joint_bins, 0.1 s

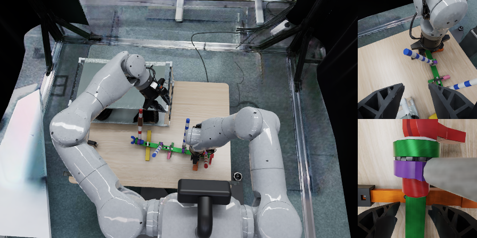R joints 5 -94 -59 -89 -78 -32 -1, 327 -8 28, 0 -1 -100, -99 14 -1, 41. L joints -15 -48 26 -74 -47 -5 -77, 445 133 304, -22 -49 -85, -91 42 -1, 31. Camera -23 53 1304, 38 2 -92, 5 -100 0

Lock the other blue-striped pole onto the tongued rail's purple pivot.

128 128 128 128 128 128 128 126 128 128 128 128 128 128 128 101
